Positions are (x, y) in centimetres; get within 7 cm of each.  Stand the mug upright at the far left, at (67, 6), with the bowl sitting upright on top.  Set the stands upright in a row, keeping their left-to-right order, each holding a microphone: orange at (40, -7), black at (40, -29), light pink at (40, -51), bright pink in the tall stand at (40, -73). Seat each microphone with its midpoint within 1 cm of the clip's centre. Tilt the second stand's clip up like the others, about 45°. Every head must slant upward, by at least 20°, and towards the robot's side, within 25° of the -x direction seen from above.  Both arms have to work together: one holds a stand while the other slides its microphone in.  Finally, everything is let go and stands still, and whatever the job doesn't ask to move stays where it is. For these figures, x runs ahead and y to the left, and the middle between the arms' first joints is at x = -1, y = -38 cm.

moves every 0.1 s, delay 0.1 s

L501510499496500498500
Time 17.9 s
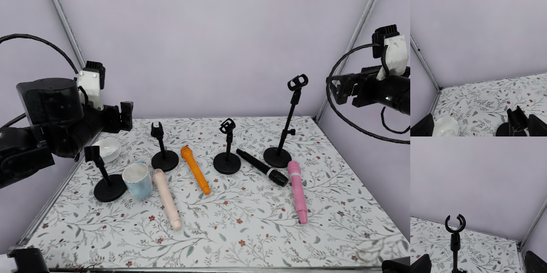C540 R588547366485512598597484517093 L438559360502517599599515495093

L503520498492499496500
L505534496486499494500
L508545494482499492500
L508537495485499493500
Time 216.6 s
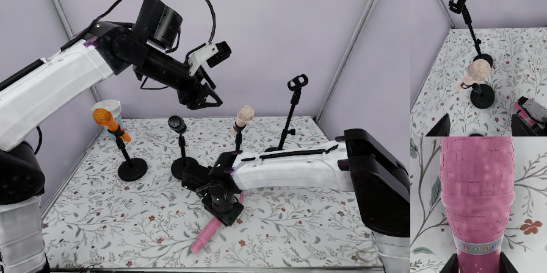C540 R511642321505599515576506435049 L506556359576559528521519404061

R504500499503501497500
R504500499502501497500
R504501499501501497500
R504501499
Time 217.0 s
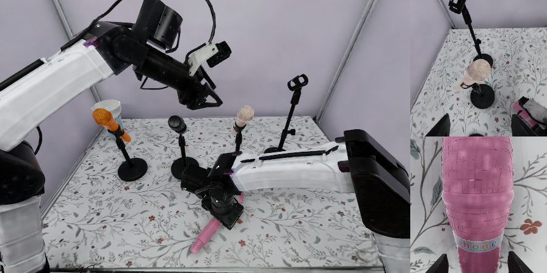C540 R511642321506598517576507435059 L506556359576559528521519404061

R504501499
R502500499
hold
hold
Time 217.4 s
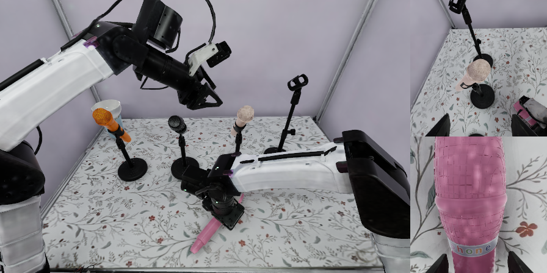C540 R512642321508598517576505435059 L506556359576559528521519404061

hold
R498498500
R497498500
R497498500
R497498500
R497498501
R498498501
R498498501
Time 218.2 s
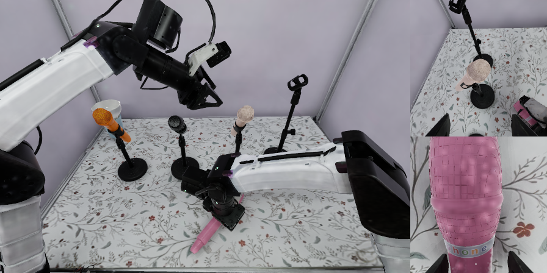C540 R513642321509598517576504435059 L506556359576559528521519404061

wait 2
R501492498500500500500
R504484495499501498500
R502474493500500499500
R499465493
R502464499504498500500
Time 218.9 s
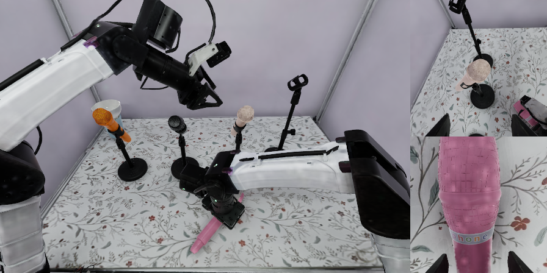C540 R512639320510598516576503435059 L506556359576559528521519404061

R506462506507497500500
R514466517512494499500
R518467526517491499500
R523470536521488499500
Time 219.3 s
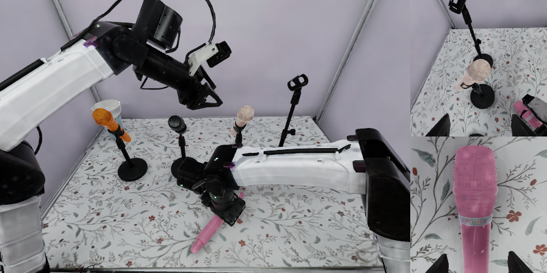C540 R512632321510597521578506437059 L506556359576559528521519404061

R529476542523487497500
R523482538519490498500
R523483541521491498500
R524483542522490498500
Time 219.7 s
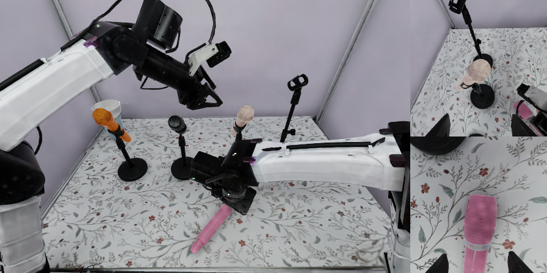C540 R520628329510592537584512447059 L506556359576559528521519404061

R522484535520491498500
R524481540522490498500 L500507499498498502500
R523480544524490498500 L501515498495495505500
R521484536520491497500 L501516498495495505500
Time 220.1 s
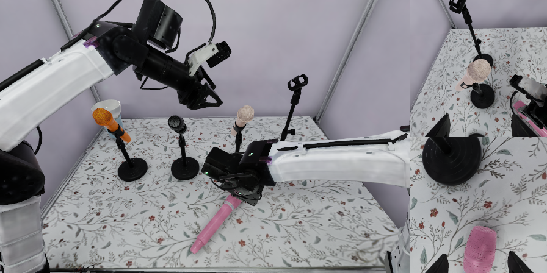C540 R527626337510585551589516456059 L506556359576559529521519404061

R523483539522492496500 L502525494491493508500
R524483541524491496500 L505535490487491511500
R522485534521493497500 L507535489487493510500
R523482536522493497500 L509543487485491512500
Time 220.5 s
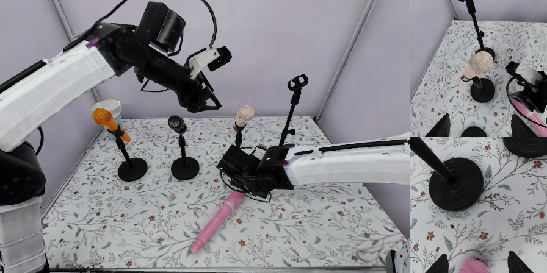C540 R535627346509577564593517466059 L506560359571564530526516405061

R520478537524492497500 L508548487485489513500
R520480532522493497500 L507543487486489512500
R523478532522494497500 L508546483485489513500
R522475533523494497500 L507550482484488514500
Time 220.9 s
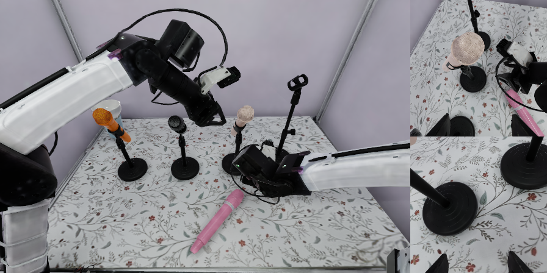C540 R542626354508567574596516476059 L508570355562574528532509406061

R521476529522495498500 L505547483485488514500
R523475528522496497500 L505544476486487514500
R522473527523496497500 L505541471486487514500
R521473524522496498500 L503535470487487512500
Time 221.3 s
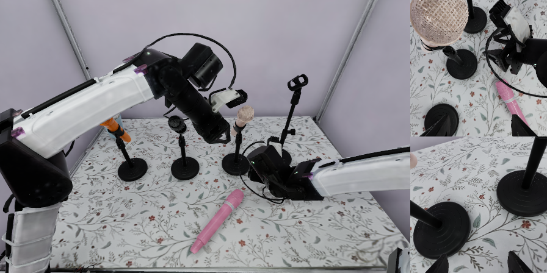C540 R549626361506554584598513484059 L511584349549584523541501409061

R523472524522496498500 L503538468486486513500
R523470524523495498500 L501542469485485513500
R519471520521495499500 L500538473487486513500
R518472519521494498500 L500543475486486513500
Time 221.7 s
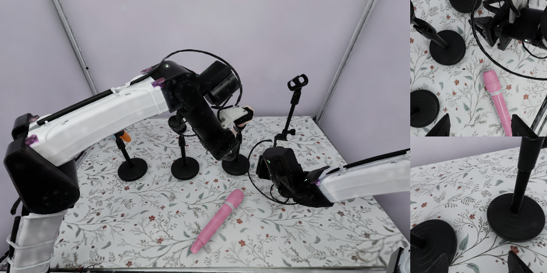C540 R557624366507543590599510487059 L513591342541590518549495413061

R517474518521493497500 L499547476486485514500
R515479514518493498500 L498540481488487512500
R517484512516493496500 L497543481489487512500
R516484511516493496500 L497544481489487512500
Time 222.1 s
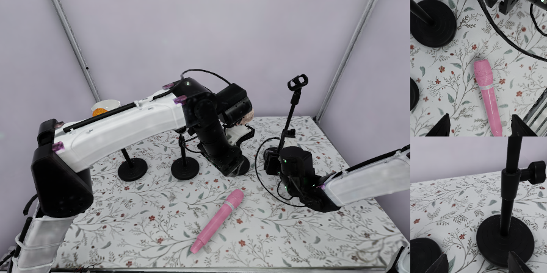C540 R563621371506531595599507492059 L514602336531594512559491420061

R513484509515494497500 L496539483490489511500
R513486507514494498500 L496542482490490512500
R510484505513494498500 L494541482491491513500
R510484504513495499500 L493538481491492512500
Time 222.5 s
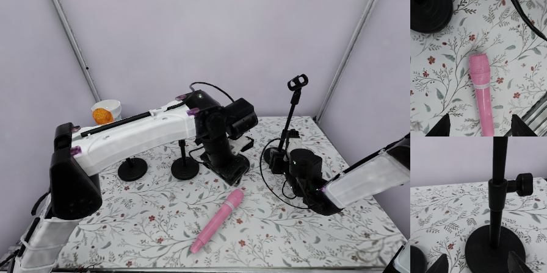C540 R568621374505524597600503494059 L515609333525596508566489426061

R508485503511496499500 L492531483493494511500
R507488501509496499500 L491528484493495510500
R507489500508496499500 L492526485494496510500
R508490500507497499500 L492526485494496510500
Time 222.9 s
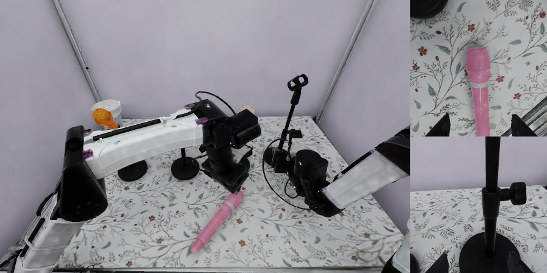C540 R570620376503518598600501496059 L515615331521598505571489430061

R508492499507497499500 L493527484494497510500
R507492499507497500500 L492525485494497509500
R507494498506497500500 L491523485494498509500
R508494498505498499500 L491523486494498509500
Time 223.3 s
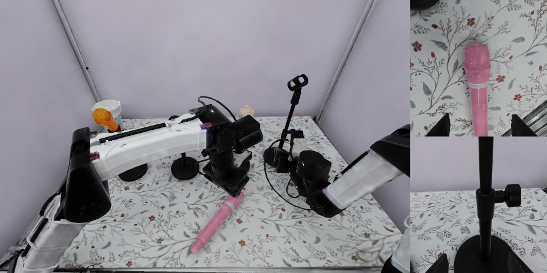C540 R572621376503517599600500497059 L515618330518598504573489432061

R508494498505498499500 L493521487495498509500
R506493498505498500500 L493520487495499508500
R505493497505498500500 L493518487495499508500
R504492497505498500500 L492514488496499507500
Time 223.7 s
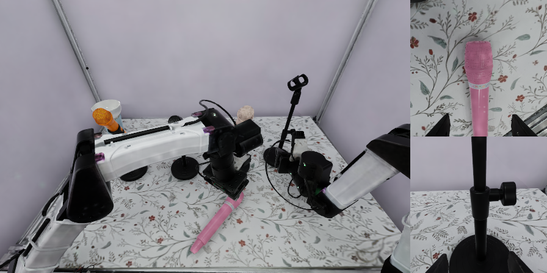C540 R574622377504517599600499497060 L514621329516599503574490433061

R503491497505498500500 L492513489496499507500
R503491497505498500500 L492513489496500507500
R503492497505498501500 L492513488496500507500
R503492497504498501500 L493512489497500506500
